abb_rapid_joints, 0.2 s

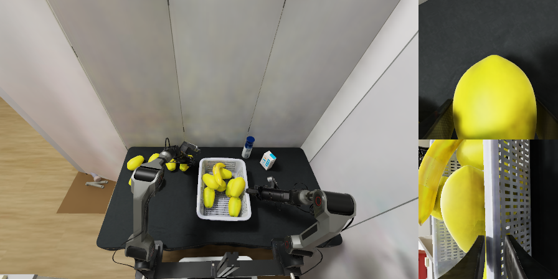R joints -8 95 -22 95 53 -79, 260 -166 104, 38 77 -52, -3 -55 -83, 14. L joints -12 125 -85 -18 32 31, 484 168 53, 35 -25 -91, -49 -87 5, 67. Camera -125 70 977, 64 -3 -76, -2 -100 3
T_ROB_R: MoveAbsJ [-8.4,94.8,-21.5,95.1,53.1,-79.3], vmax, fine, tool0;
T_ROB_R: g_MoveTo 14.2;
T_ROB_L: MoveAbsJ [-12.1,125.3,-85.4,-18.4,31.7,31.3], vmax, fine, tool0;
T_ROB_L: g_MoveTo 66.7;

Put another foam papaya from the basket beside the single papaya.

T_ROB_R: MoveAbsJ [-8.5,94.7,-21.5,95.0,52.6,-78.8], vmax, fine, tool0;
T_ROB_R: g_MoveTo 5.5;
T_ROB_L: MoveAbsJ [-12.2,127.0,-85.5,-18.5,30.8,31.5], vmax, fine, tool0;
T_ROB_L: g_MoveTo 45.4;
